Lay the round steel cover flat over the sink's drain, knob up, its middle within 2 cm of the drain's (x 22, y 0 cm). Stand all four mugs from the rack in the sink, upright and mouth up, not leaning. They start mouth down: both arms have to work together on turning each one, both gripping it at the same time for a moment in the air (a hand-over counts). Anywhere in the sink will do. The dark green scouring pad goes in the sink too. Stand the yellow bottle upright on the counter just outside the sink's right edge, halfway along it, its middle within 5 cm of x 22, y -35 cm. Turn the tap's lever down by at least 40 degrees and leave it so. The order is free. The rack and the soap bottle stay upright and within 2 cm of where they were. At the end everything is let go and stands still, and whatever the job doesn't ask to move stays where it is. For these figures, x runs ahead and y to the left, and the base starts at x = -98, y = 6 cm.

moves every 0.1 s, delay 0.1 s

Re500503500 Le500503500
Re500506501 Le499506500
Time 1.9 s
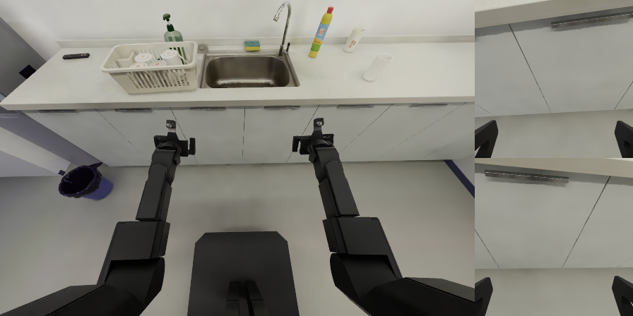C560 R579624354509552585599487498099e584602236 L443624352492551585599514501099e438602233

Re501509501 Le499509500
R500499502e501511501 Le499512500
R500501502e501513501 L499501501e499513500
R500503501e501514501 L499502501e498514501
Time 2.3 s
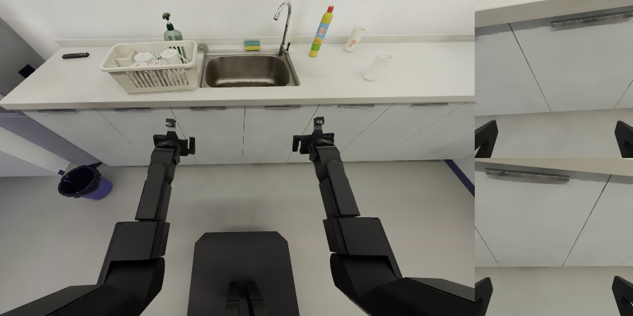C560 R578623353509553584599487498099e584603236 L443623352491552585599514501099e438603233

Re501514501 L499501501e498513501
Re501514501 L498500502e499513501
Re501513502 L498502502e499513502
Re501513502 L499502502e498513502
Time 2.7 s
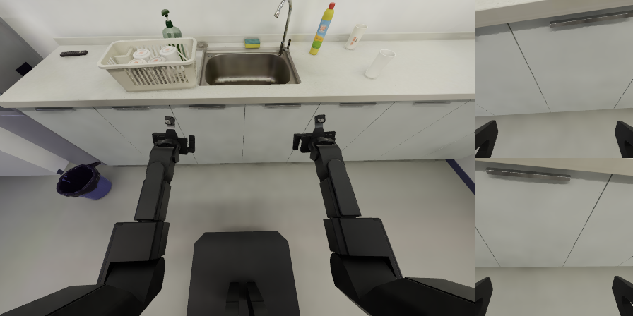C560 R577625349508552585599487499099e585607232 L443624346491552585599514502099e438607228

Re501513502 L498501502e498513502
Re501513502 L498500501e498513502
Re501513502 L497501500e498513501
R501502500e502513502 L497503500e498513501
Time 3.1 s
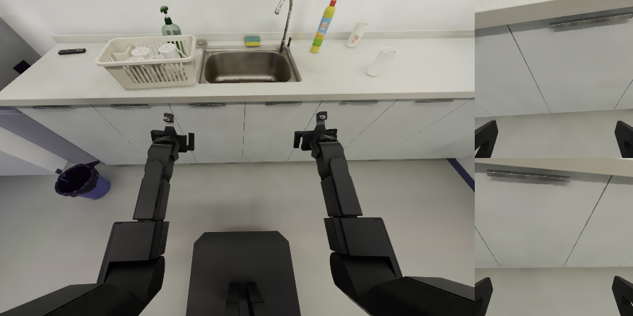C559 R573621353508552585599488498099e579607235 L439621351492551585599514501099e433607233

R501503500e502513502 L499503500e498513502
R501502500e502513502 L500503500e498513502
R500503500e501513502 L500503500e499513502
R500503500e501513502 L501503500e499513502
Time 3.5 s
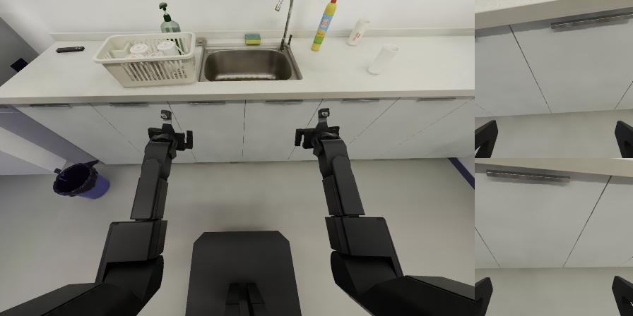C559 R573613352509552585599487497099e579602235 L438613351492551585599514501099e431602234

R500503500e501513502 L501504500e499513502
R501503500e502513502 L500503500e499513502
R500503500e501513502 L500503500e499513502
R500503500e501513502 L500503500e499513502
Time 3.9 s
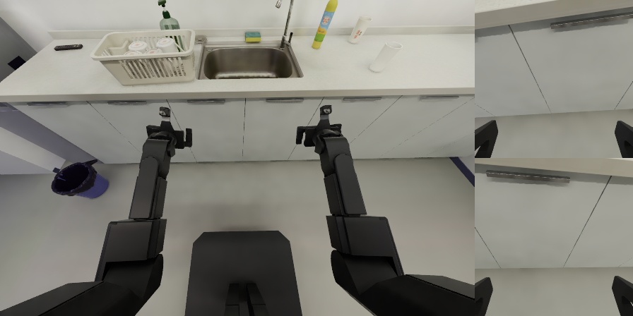C560 R574614351508552585599487498099e581605235 L439614349491551585599514502099e433605232

R500503500e501513502 L499503500e499513502
R500503500e501513502 L499503500e499513502
R500503500e501513502 L500503500e499513502
R500504500e501513502 L500503500e499513503
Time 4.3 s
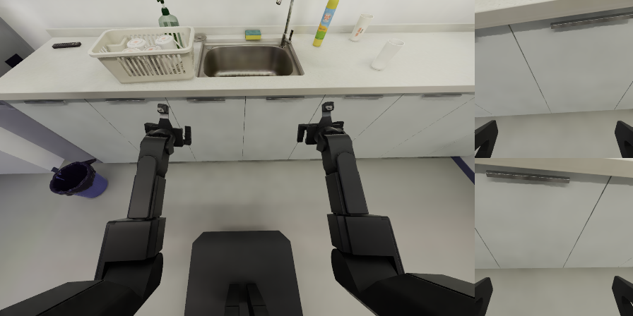C560 R576612351508552585599487498099e584606235 L442612348491551585599514502099e436606232

R500503500e501513503 L500503500e499513502
R500503500e501513503 L500503500e500513503
R500503500e501513503 L500503500e499513503
R500503500e501513503 L499503500e499513503
